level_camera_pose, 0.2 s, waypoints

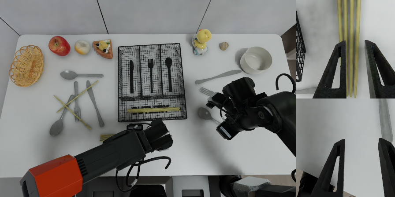R 265 601 78, 0 100 0, 77 0 64, 26. L -32 629 31, 1 99 17, 4 17 -98, 14. Camera 699, 1 96 27, 100 -1 0
R566650270500600500577500564026 L492657258501599517504517402014

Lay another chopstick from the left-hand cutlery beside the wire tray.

R566650270500600500576500564026 L493651259502599513505513401014
